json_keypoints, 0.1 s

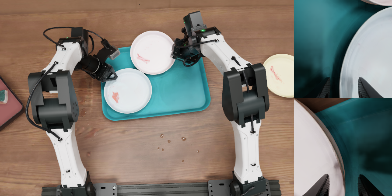R 503 -77 34, 21 37 -91, -17 -90 -40, 32. L 433 174 29, 0 -53 -85, -69 -61 39, 31. Camera 25 33 923, 33 1 -94, -3 -100 -2
{"right": {"points": [477.7, -120.5, 142.8, 507.6, -53.5, 44.4, 499.0, -99.9, 23.7]}, "left": {"points": [432.8, 237.7, 130.7, 415.3, 158.3, 38.8, 450.2, 189.4, 19.3]}}

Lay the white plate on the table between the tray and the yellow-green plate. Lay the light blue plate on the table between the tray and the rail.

{"right": {"points": [477.7, -120.6, 142.8, 507.3, -55.3, 43.6, 499.3, -98.3, 24.4]}, "left": {"points": [432.7, 237.7, 130.7, 416.3, 159.3, 38.3, 449.1, 188.4, 19.9]}}
